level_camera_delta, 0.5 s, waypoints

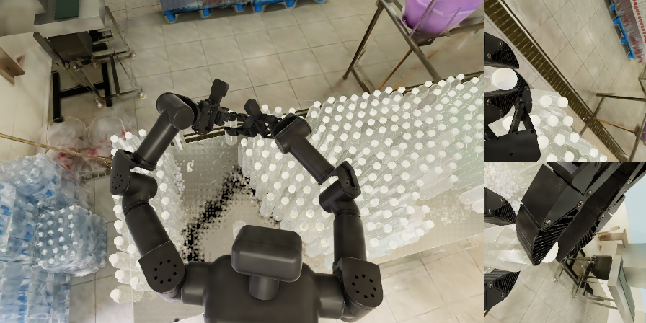R -48 938 673, -75 50 43, 50 0 87, 56. L -43 859 669, 37 71 60, 85 1 -53, 28. Camera 1196, 1 89 46, 100 -1 0

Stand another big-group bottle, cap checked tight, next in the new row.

R510497493500500500549 L486505498500500500486
